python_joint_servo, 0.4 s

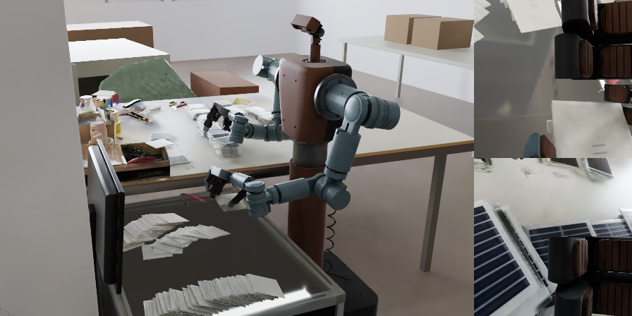R joints 109 -119 60 77 -109 -132 -81, 280 -425 156, 56 -2 -83, 47 83 29, 145, tips -79 -43 124, -125 -204 91, -100 -217 86, -14 -81 62, 5 -92 52. L joints -103 -94 -94 74 -75 -87 -60, 394 84 36, 32 13 -94, 41 -91 1, 78, tips -70 66 112, -97 172 112, -61 156 114, -12 83 61, 8 92 53. Camera 942 1738 838, -32 -88 -34, -94 34 0
right.servo_j([1.902, -2.083, 1.042, 1.341, -1.900, -2.297, -1.421])
right.gripper.move(0.145)
right.move_thumb(-0.079, -0.043, 0.124)
right.move_index(-0.125, -0.204, 0.091)
right.move_middle(-0.100, -0.217, 0.086)
right.move_ring(-0.014, -0.081, 0.062)
right.move_little(0.005, -0.092, 0.052)
left.servo_j([-1.800, -1.634, -1.646, 1.283, -1.313, -1.515, -1.054])
left.gripper.move(0.078)
left.move_thumb(-0.070, 0.066, 0.112)
left.move_index(-0.097, 0.172, 0.112)
left.move_middle(-0.061, 0.156, 0.114)
left.move_ring(-0.012, 0.083, 0.061)
left.move_little(0.008, 0.092, 0.053)

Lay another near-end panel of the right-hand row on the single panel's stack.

right.gripper.move(0.144)
right.move_middle(-0.101, -0.217, 0.086)
right.move_little(0.005, -0.092, 0.053)
left.servo_j([-1.780, -1.635, -1.645, 1.299, -1.318, -1.511, -1.049])
left.gripper.move(0.073)
left.move_index(-0.098, 0.172, 0.112)
left.move_middle(-0.061, 0.157, 0.114)
